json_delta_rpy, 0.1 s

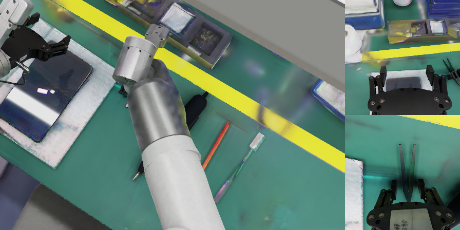R 459 26 13, 0 0 -100, 17 -99 0, 36. L 459 217 204, 79 -13 -60, -16 -99 1, 70. Camera 224 -173 1207, 19 10 -98, 46 -89 0

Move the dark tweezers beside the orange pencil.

{"right": {"position": {"x": 0.2, "y": -0.1, "z": -2.0}, "grip": 0.43}}
